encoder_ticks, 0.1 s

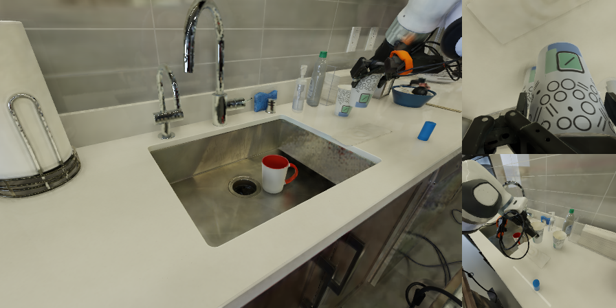R joints -13 -4 -11 -148 -58 174 63, 516 -163 157, 46 -27 -84, 49 87 -1, 78. Camera 96 600 336, 73 -44 -52, -50 -86 2
1902,2000,1927,361,1386,4032,2766,78

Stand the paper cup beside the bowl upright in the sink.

1946,2026,1994,385,1307,4019,2898,78
